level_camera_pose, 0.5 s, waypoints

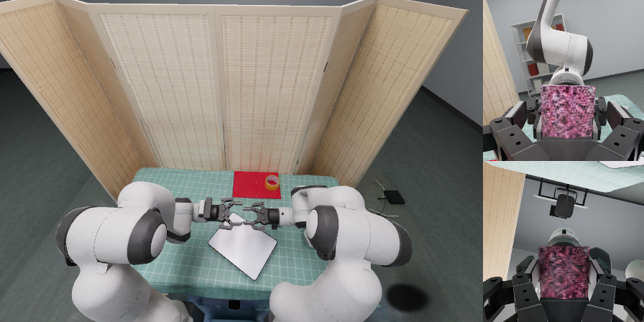R 23 845 451, -100 0 2, -2 21 -98, 53. L 0 809 444, 100 0 -2, -2 19 -98, 84. Camera 1063, 0 72 70, 100 0 0
R506711363400500502498521402053 L500702361600500498498519402084

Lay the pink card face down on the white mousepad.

R506711363400501502498520402043 L500702361600500498498519402065
